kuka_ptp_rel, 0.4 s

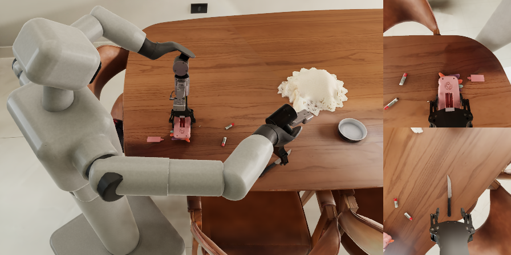R joints 85 39 -104 -56 133 57 -35, 564 -313 87, 18 0 -98, -3 -100 0, 69. L joints -88 18 125 -66 -37 -9 -58, 409 44 31, -26 -32 -91, -77 64 0, 67. Camera -85 -644 1162, 37 46 -81, 78 -62 0

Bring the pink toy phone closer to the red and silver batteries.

R: GRIP(70.4)
L: PTP_REL {A1 0.58, A2 -0.36, A3 0.15, A4 0.69, A5 0.14, A6 -0.29, A7 0.18}
L: GRIP(56.1)
